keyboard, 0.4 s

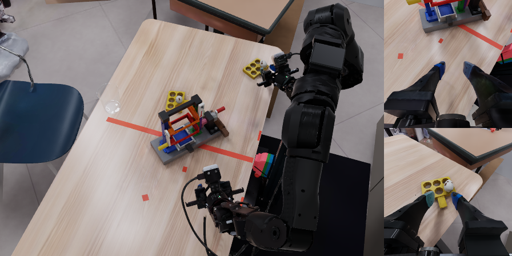R 284 1106 975, -38 39 84, 91 -2 42, 35. L 51 1057 478, -20 64 74, 96 0 27, 35. Camera 1151, 0 84 54, 100 0 0

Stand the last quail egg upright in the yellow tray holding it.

R> d3 f3 w6 i1 e1
